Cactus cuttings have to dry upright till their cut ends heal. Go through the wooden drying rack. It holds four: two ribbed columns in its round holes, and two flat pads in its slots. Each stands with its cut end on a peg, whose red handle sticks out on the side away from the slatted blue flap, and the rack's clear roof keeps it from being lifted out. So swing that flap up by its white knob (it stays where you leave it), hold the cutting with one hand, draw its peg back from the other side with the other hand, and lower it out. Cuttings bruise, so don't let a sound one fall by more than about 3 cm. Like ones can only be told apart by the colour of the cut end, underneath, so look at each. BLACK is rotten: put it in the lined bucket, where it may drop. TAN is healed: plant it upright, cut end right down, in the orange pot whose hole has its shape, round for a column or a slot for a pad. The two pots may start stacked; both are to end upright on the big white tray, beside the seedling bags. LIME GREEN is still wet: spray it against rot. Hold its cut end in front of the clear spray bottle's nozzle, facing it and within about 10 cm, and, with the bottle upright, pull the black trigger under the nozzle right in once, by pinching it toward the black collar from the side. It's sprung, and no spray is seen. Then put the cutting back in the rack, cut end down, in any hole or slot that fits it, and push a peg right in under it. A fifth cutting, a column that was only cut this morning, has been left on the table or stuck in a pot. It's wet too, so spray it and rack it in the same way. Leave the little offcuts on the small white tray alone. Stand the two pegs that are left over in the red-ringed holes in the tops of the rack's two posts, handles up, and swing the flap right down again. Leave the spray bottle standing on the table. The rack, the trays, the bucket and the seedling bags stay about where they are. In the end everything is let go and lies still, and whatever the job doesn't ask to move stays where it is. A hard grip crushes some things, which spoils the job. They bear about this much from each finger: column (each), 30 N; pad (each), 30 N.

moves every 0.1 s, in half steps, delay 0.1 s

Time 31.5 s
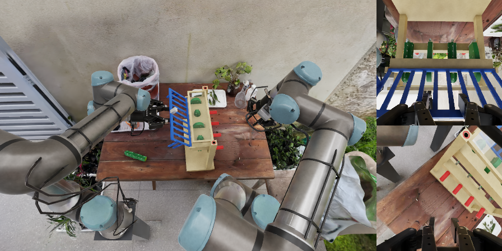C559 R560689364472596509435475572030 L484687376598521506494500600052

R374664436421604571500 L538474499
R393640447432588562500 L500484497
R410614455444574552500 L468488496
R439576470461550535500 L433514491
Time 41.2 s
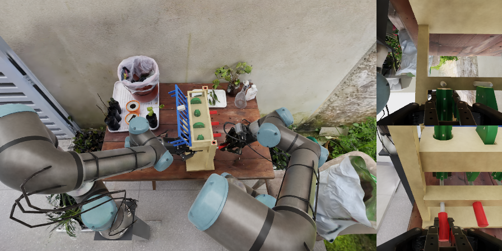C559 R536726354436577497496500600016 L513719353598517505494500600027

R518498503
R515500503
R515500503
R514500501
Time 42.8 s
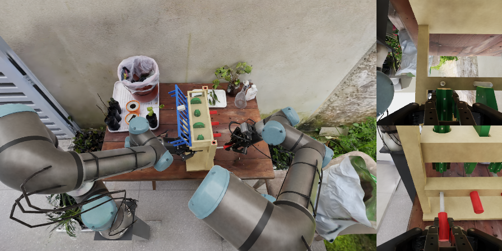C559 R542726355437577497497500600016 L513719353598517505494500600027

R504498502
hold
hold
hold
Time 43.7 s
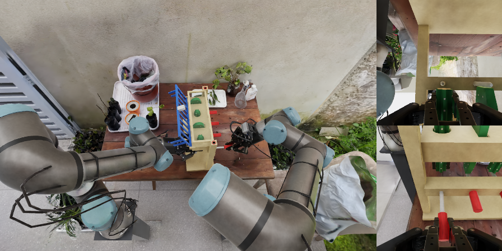C559 R543726355436577498496500600016 L513719353598517505494500600027

R500500500500500500518 L500528500
R500502500500500500518 L500554500
R500502500500500500518 L499574498
R514484501500500500517 L499590498
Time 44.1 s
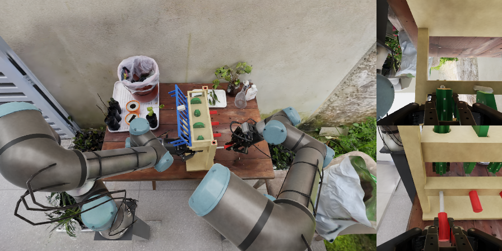C559 R543726355436577498496500600024 L513722353598517505494500600027

R530464501 L499598498
R542420507 L499588498
R553384513 L499574498
R543346524 L499552498
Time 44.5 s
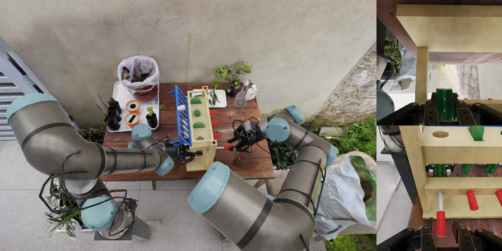C559 R546722356436577498496500600034 L513733353598517505494500600027

R531320531 L500532500
R519304539 L480518498
R511294541 L462508498
R503290544 L418504496
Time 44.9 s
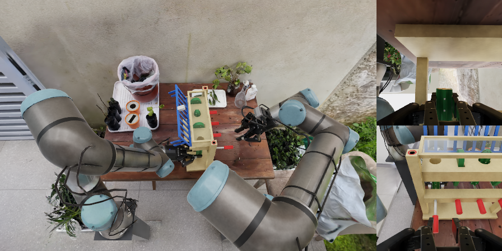C559 R550702359436577498496500600034 L513737353598517506494500600027

R499290545 L381500492
R479294549500500497500 L346494491
R463298552499498496500 L322492490
R430312556501498492514 L327458499
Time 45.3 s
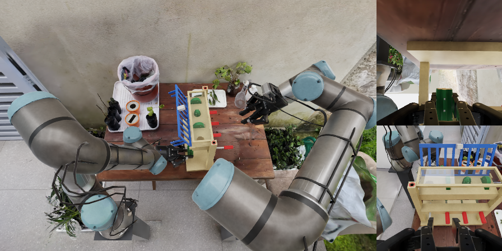C559 R550677365436577498496500600034 L500738353598518506494501600027

R403324558500498487514 L339424510
R375340560500498484514 L383378525
R358354561500498484514 L423344541
R369380552500498484507 L454320551
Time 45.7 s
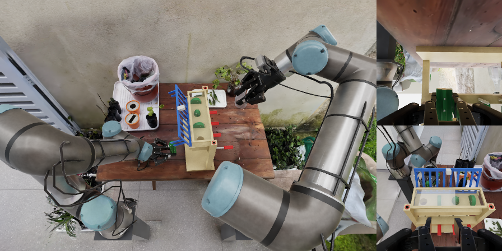C559 R540655373440580497495500600045 L481730354598518505494501600027

R387404543500498487500 L474308556503502500500
R421436527501498492500 L485302560501502507500
R450462516 L490300560500502513500
R472480508 L493298563499500524500
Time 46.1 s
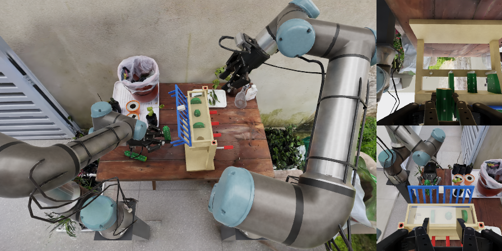C559 R527643378445583497495500600048 L477709361598519505495500600027

R485490504 L495298562499500533500
R493496501 L501302564499500543500
R496498501 L509304563498500551500
L549332555497500565500
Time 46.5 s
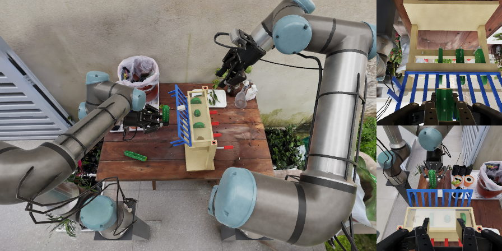C559 R524641379446584497494500600048 L477685369595531505494500600027

L588358549496502579500
L630404534495502588500
L660442523496502592500
L650470510497502581500
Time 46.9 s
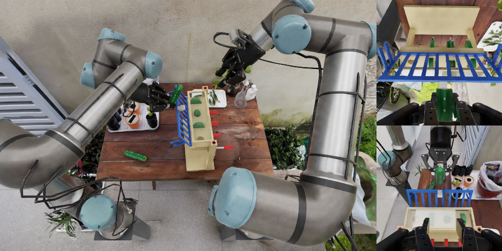C559 R524641379446584497494500600048 L486667377582558504494501600027

L630486503498502567500
L591494499500502547500
L556496498500500528500
L530498498500500516500
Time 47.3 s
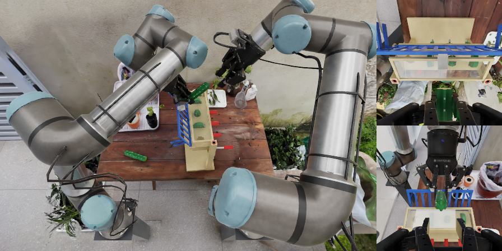C559 R524641379446584497494500600048 L502665378561579503495501600027

L516500500501500507500
L507500499
L504500499
hold
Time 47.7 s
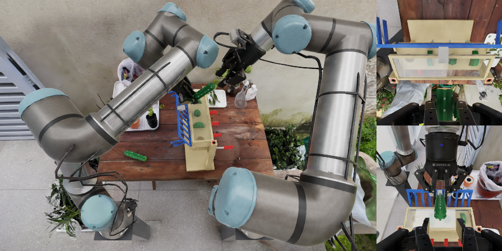C559 R524641379446584497494500600048 L505665378557582503495500600027

hold
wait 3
R493508498
R485516497
R472530495
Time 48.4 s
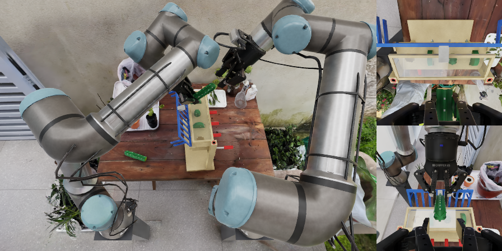C559 R524641379445584496494500600048 L505665377557582503495500600027

R461542494
R452552493
R447558492
R452550493
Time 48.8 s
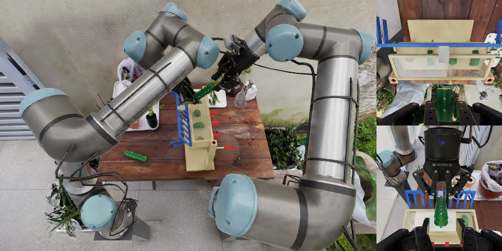C559 R520646378446584496494500600048 L505665377557582503495500600027

R461542494
R473528496
R483518499
R492510499500500500478
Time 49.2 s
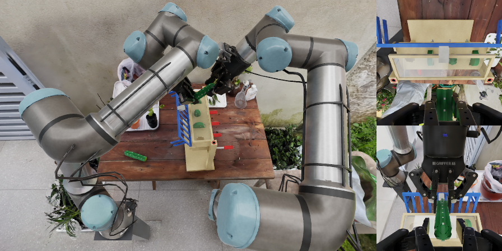C559 R515651377446584496494500600048 L505665377557582503495500600027

R494504500500500500478
R497502500500500500478
hold
R500500500500500500486
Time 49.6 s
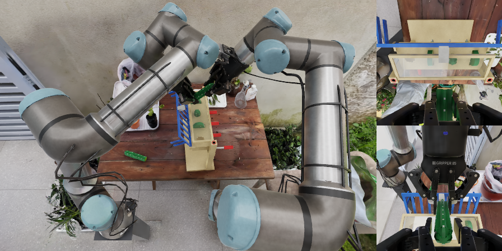C559 R514652377446584496494501600034 L505665377557582503495500600027

hold
hold
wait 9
L500500500500500500521
L500500500500500500521
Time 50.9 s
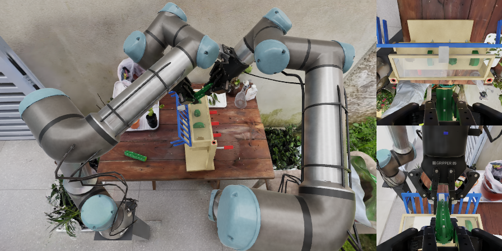C559 R514652377446584496494501600027 L505665377557582503495500600027

L500500500500500500521
L500500500500500500521
L500502500500500500515
hold
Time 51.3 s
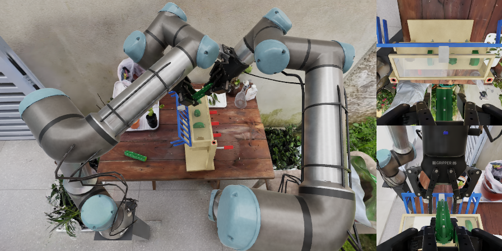C559 R514652377446584496494501600027 L505664377557582503495500600048

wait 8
L487480500
L476464499
R513480503 L444444489501496483500
R525460505 L416430481503492466500
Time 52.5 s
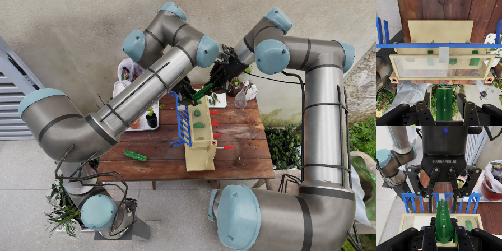C559 R514652377446584496494501600027 L504663377558582503495500600048

R526444546505486488500 L385446463512490430500
R524434584509474477500 L361466447522490398500
R503448631513458463500 L344496430543500380500
R484464665515446453500 L338516422561508376500
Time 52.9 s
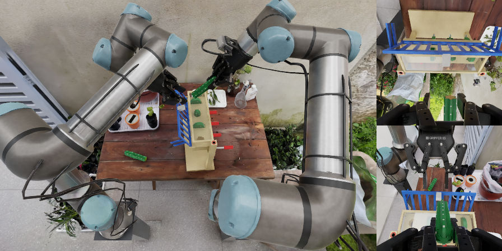C559 R517646382449586495490499599027 L492657374576565508491498600048

R481480636513456463500 L367524429557510403500
R464494647515452459500 L365552420576524416500
R454502656515450456500 L369570419586532428500
R461504624513460466500 L390570428580530446500
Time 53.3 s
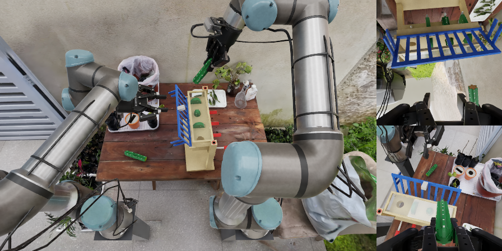C559 R515643400466594492470497595027 L476659367596523515490480597048

R435514628515456462500 L389600426586550462500
R414524627516452460500 L385626422590570477500
R379538614518452462500 L390644431597590494500
R352552603519450463500 L395656440602602506500
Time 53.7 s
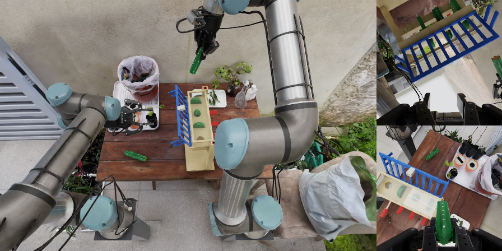C559 R508644416484598493452498588027 L464668358600500499501448585048

R329564576520456470500 L407652455607608515500
R312572553521460475500 L417646470610610522500
R304578534519464479500 L429634484613610523500
R301580524519466482500 L438624495616610523500
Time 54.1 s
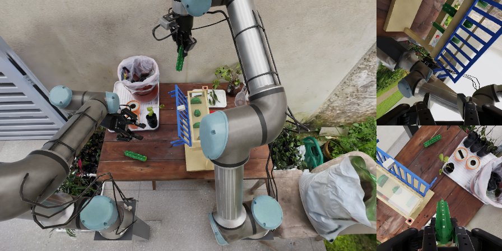C559 R486652427499600501434499575027 L452687351587517454537416540048

R300580516517468483500 L446614504616610520500
R297582513517468483500 L451606510616610517500
R300586511516470484500 L458600515617608512500
R300590511516470484500 L462594516619608508500
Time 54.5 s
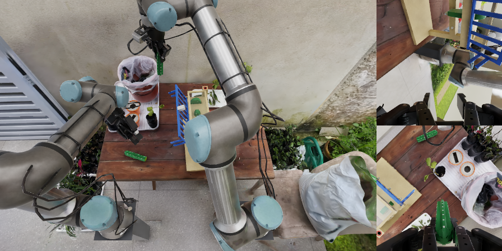C559 R466661429505600507426499567027 L446700350562546437549414485048

R312606509514474486500 L467590520618610500500
R319620508514476488500 L471586522617610499500
R338640506511482491500 L475586523615612495500
R352656504508486494500 L479586525614612490500
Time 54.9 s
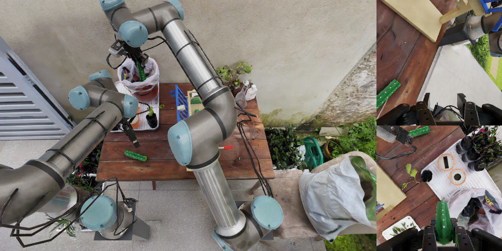C559 R443673430510599514419500558027 L442711351533577446529437428048

R372672503505492496500 L482606525613612491500
R388684500 L484626524610610491500
R416698500 L488626520587586495500
R439706499 L492618515564562496500
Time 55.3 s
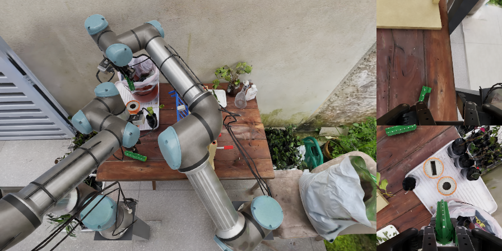C559 R427692431511598517416500554027 L439724354518595476486478403048

R462682498 L495584509539538496500
R479654497 L498554504520522499500
R489606496 L498530501510510499500
R495566497 L500514500506506500500
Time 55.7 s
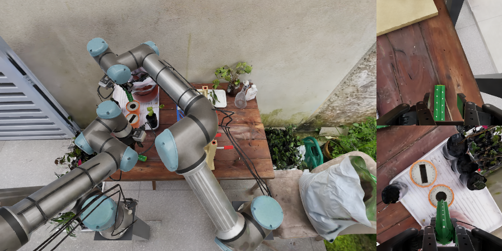C559 R421714431511598517416500554027 L438735355516598493467499406048

R497538497 L500506500
R499520498
R499510498
R499506498
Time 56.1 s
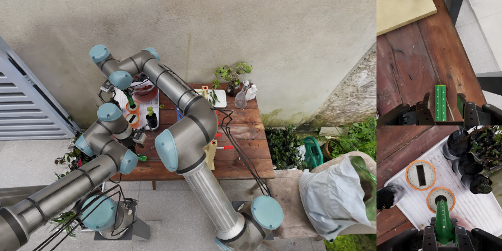C559 R420720431511598517416500554027 L438736355516599494465500406048

R499504498
hold
hold
hold
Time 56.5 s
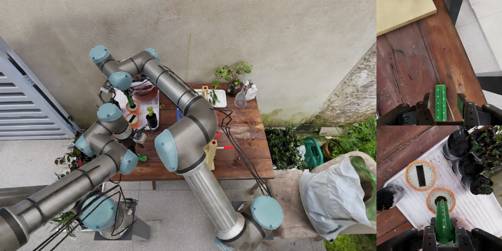C559 R420721431511598517416500554027 L438736355516599494464500407048

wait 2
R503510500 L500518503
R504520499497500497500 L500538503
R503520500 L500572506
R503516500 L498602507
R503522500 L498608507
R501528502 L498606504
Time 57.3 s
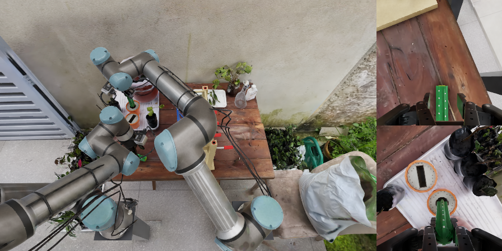C559 R421723431513598516416502554027 L439743356516599495465501406048

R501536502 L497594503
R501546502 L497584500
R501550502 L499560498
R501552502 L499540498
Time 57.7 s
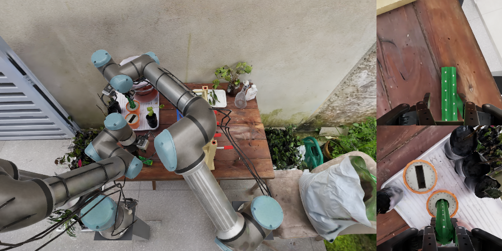C559 R421727431513598516416502554027 L438755357516599495465500406048

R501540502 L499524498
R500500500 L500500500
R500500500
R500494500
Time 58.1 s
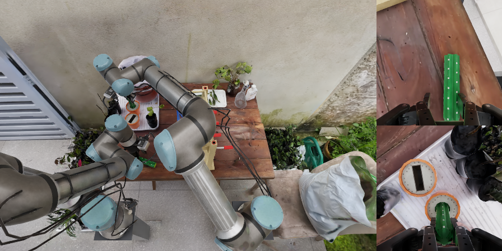C559 R421731431513598516416502554027 L439756357516599495465501406048

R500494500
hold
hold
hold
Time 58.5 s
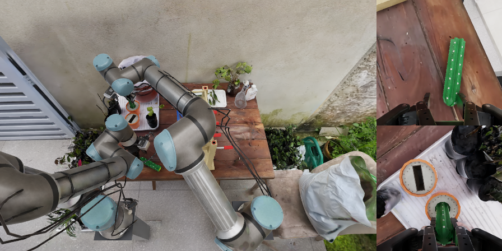C559 R421731431513598516416502554027 L439757357516599494465500406048

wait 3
R498504501 L500484500
R500510503 L501470502
R500510503 L514452491502502499500
R500510503 L526440484502506499500
R500508500501500502519 L550448463502512499500
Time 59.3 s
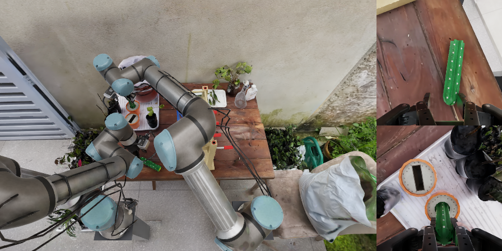C559 R421731431513598516416502554027 L439754357516599495464501407048

R500508500500500500519 L571462448499516498500
R500506500500500500519 L585474434499520498500
R500502500500500500519 L595484426499522498500
R500502500500500500512 L583492431499520498500
